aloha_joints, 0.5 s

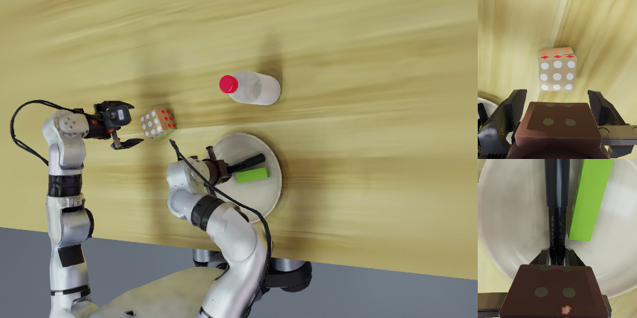R joints -64 -32 75 0 1 51 70, 272 -45 21, -4 8 -100, -95 -30 1, 15. L joints -81 23 -61 74 6 23 -83, 386 136 105, 3 -13 -99, 95 31 -1, 74. Camera 345 -513 785, -5 50 -87, -6 -87 -49
[-1.411, 0.395, -1.066, 1.292, 0.103, 0.410, -1.455, 0.89, -1.108, -0.562, 1.313, -0.007, 0.013, 0.890, 1.224, 0.19]

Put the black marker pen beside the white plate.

[-1.411, 0.395, -1.066, 1.292, 0.103, 0.410, -1.455, 0.88, -1.164, -0.587, 1.304, -0.060, 0.031, 0.938, 1.281, 0.03]
